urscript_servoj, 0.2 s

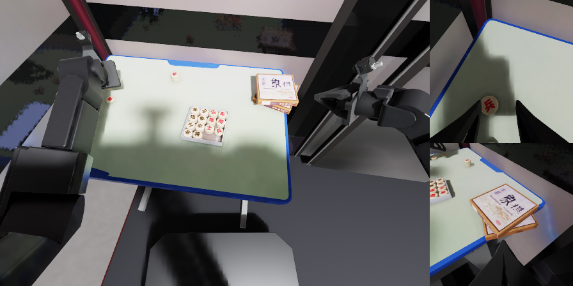R joints -14 41 9 -89 -48 41 35, 573 -250 75, 60 67 -43, 74 -67 0, 0. L joints 28 -21 -8 80 19 17 -62, 691 351 40, 68 16 -71, 23 -97 1, 41. Torso joints 120. Base. Camera 217 24 449, 51 0 -86, -1 -100 0
servoj([-0.2367, 0.7076, 0.1591, -1.5620, -0.8388, 0.7133, 0.6159]) # right
rq_move(255) # right
servoj([0.4889, -0.3639, -0.1419, 1.3915, 0.3252, 0.2943, -1.0737]) # left
rq_move(150) # left
set_torso([0.120])
set_base([0.000, 0.000, 0.0000])

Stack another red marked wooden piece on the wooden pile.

servoj([0.4878, -0.3639, -0.1414, 1.3859, 0.3252, 0.2943, -1.0698]) # left
rq_move(147) # left
set_base([0.000, 0.000, -0.0006])
